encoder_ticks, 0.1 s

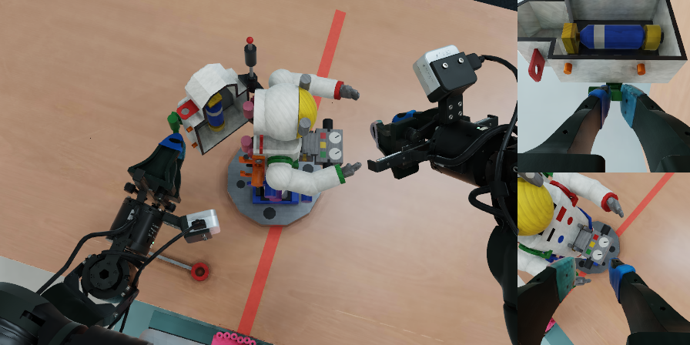R joints 43 47 -27 98 79 7 -73, 347 -111 308, 38 58 -72, 64 -72 -25, 25. L joints 25 -22 17 100 78 22 15, 290 145 210, 100 -10 1, 1 0 -100, 6. Camera 60 -38 912, 30 9 -95, 28 -96 0
2536,2580,1736,3168,2948,2126,1212,25,2328,1795,2237,3190,2934,2293,2224,6

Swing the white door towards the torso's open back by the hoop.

2536,2580,1736,3168,2948,2126,1212,27,2330,1807,2283,3203,2964,2284,2310,0
